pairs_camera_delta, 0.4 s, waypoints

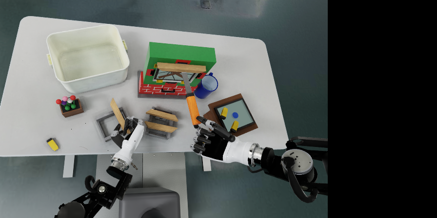R 87 27 534, -49 -86 15, -24 29 93, 18, tips -63 125 174, -72 166 192, -67 123 143, -86 121 132, -107 126 124. L -147 53 705, -53 -46 72, 84 -38 38, 18, tips 31 116 190, 33 172 200, 40 128 150, 61 130 141, 82 136 135. Camera 748, 20 -31 -93

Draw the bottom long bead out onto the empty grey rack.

R: position x=+0 y=+0 z=+0 rotation rx=+0.0 ry=+0.1 rz=+0.0 grip=-18 thumb thumb_x=+0 thumb_y=-1 thumb_z=+0 index index_x=+0 index_y=-1 index_z=+0 | L: position x=+1 y=+0 z=+0 grip=+18 thumb thumb_x=+0 thumb_y=-3 thumb_z=+0 index index_x=+0 index_y=+6 index_z=+0
